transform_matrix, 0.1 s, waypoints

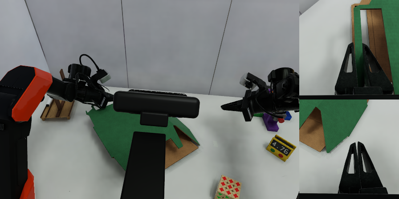R 376 -228 153, 31 81 -50, 94 -35 0, 0. L 460 192 82, 56 -63 -54, -75 -66 0, 9. Camera -154 -37 593, 77 10 -63, 13 -99 0
right matrix: 0.173 0.935 0.309 0.376 0.465 -0.354 0.812 -0.228 0.868 0.003 -0.496 0.153; gripper: 0.000
left matrix: 0.359 -0.748 0.559 0.460 -0.402 -0.664 -0.631 0.192 0.843 0.002 -0.539 0.082; gripper: 0.009

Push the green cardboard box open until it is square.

right matrix: 0.173 0.933 0.316 0.376 0.463 -0.360 0.810 -0.229 0.869 0.006 -0.494 0.153
left matrix: 0.269 -0.876 0.401 0.476 -0.467 -0.483 -0.741 0.172 0.842 0.011 -0.539 0.081; gripper: 0.000
